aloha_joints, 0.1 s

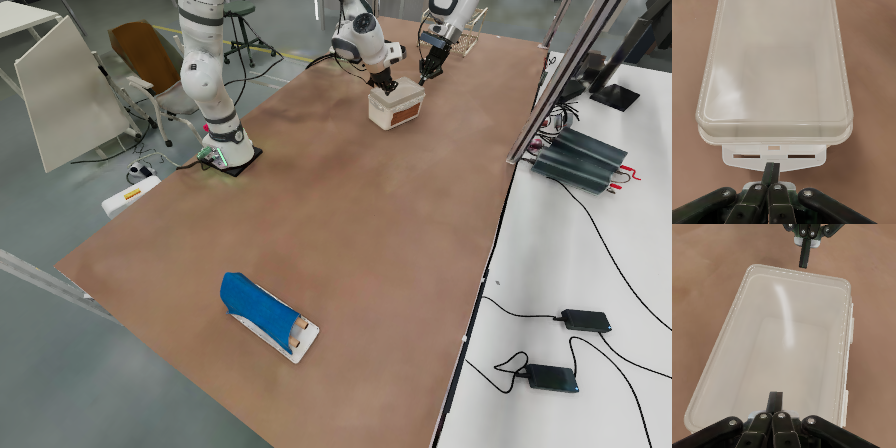R joints 41 21 9 -122 55 165 -79, 429 -14 146, 12 52 -84, 98 -22 0, 0. L joints -7 29 -20 -112 -29 133 114, 512 178 116, -25 -47 -85, -89 45 1, 0. Camera 824 -1098 773, -31 50 -81, 87 50 -3
[-0.122, 0.500, -0.352, -1.954, -0.505, 2.314, 1.996, 0.00, 0.719, 0.358, 0.156, -2.137, 0.962, 2.877, -1.378, 0.01]

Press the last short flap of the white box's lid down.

[-0.132, 0.529, -0.354, -1.955, -0.504, 2.349, 2.001, 0.00, 0.713, 0.380, 0.165, -2.129, 0.976, 2.888, -1.397, 0.00]
